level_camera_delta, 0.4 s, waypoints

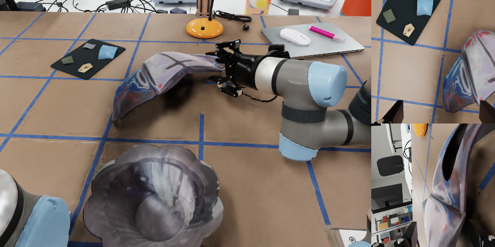R 65 386 570, -62 35 70, 14 93 -34, 62. L -212 154 584, -2 100 -3, 100 3 8, 88. Camera 481, -1 73 68, 100 1 0

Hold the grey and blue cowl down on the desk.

R496502501500501500484
